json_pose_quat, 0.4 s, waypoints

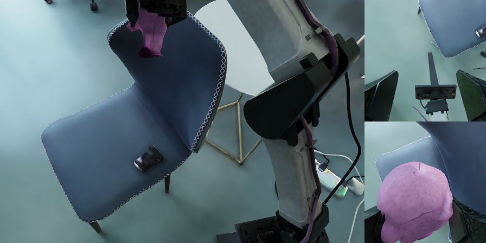R 461 -36 849, 56 24 -79, 10 -97 -22, 66. L 280 332 899, 45 -1 -89, 0 -100 1, 87. Camera 31 -6 1162, 47 -16 -87, -19 -98 8
{"right": {"position": [0.461, -0.036, 0.849], "rotation": [0.120, -0.946, -0.015, -0.300], "gripper": 0.066}, "left": {"position": [0.280, 0.332, 0.899], "rotation": [0.004, 0.973, 0.000, 0.233], "gripper": 0.087}}

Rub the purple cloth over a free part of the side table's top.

{"right": {"position": [0.441, -0.146, 0.928], "rotation": [0.147, -0.926, 0.007, -0.347], "gripper": 0.061}}
